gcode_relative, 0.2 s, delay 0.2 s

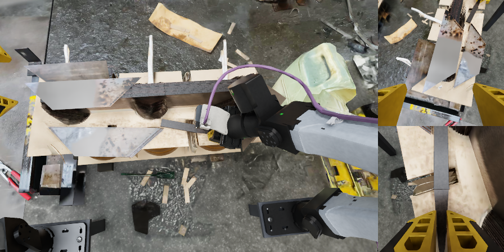R 231 -110 14, 20 50 -84, 96 -25 8, 10. L 319 312 178, 19 -61 -77, -97 -23 -7, 92. Camera 64 -12 575, 31 -6 -95, -9 -100 4

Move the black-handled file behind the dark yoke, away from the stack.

T1 G91 G1 X-0.4 Y0.0 Z0.0 A0.0 B0.0 C0.0 S0.0
T2 G91 G1 X0.0 Y0.0 Z0.0 A0.0 B0.0 C0.0 S93.0
